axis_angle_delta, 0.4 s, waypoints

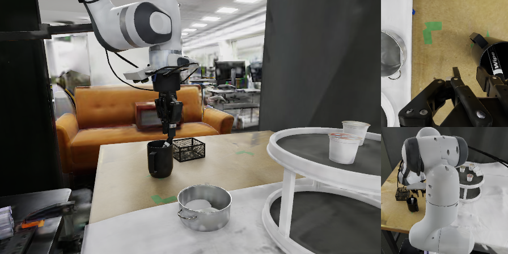R 449 255 161, 2 -2 -100, -21 98 -2, 33. Camera 320 -398 331, 28 93 -23, 96 -28 0

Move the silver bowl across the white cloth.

position: 1.3 -12.3 -4.1; rotation: 0.51 0.66 0.55 2.2; gripper: 3.2
